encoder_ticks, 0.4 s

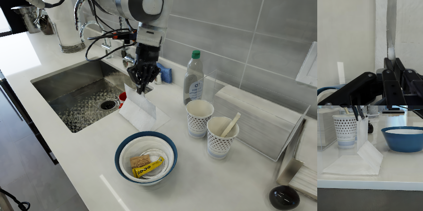R joints -25 27 22 -96 -7 104 98, 580 -47 133, -31 7 -95, 94 -12 -31, 9. Camera 215 -464 505, 57 53 -63, 65 -76 -4
1768,2357,2302,955,1968,3227,3167,9

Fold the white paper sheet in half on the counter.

1824,2525,2271,1152,1922,3170,3190,0
